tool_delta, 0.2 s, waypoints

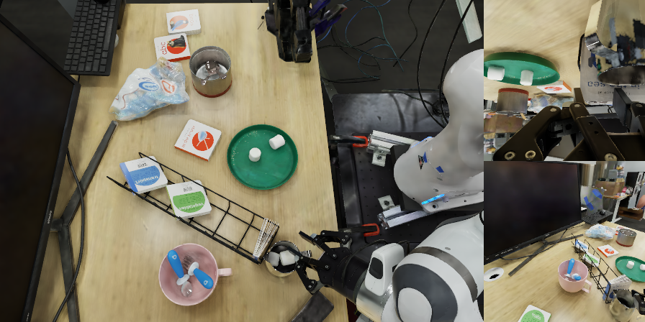R 121 737 103, -61 60 52, -64 2 -77, 36. Camera 851, 0 93 37, 100 0 0

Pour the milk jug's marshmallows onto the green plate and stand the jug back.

R512504521498502500499
